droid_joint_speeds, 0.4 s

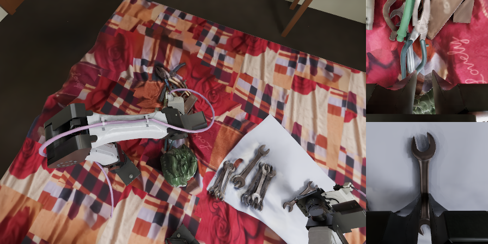R joints -20 115 74 -15 -6 -9, 437 -379 33, 55 -9 -83, -17 -99 -1, 12. L joints -25 90 53 -48 -23 -75, 255 150 59, 24 32 -92, 78 -63 -1, 26. Camera 155 4 756, 21 22 -95, 73 -68 0

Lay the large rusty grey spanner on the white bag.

[0.00, -0.02, 0.01, -0.02, 0.00, 0.00, 1.00, 0.04, 0.04, -0.07, 0.14, 0.00, 0.04, 0.71]
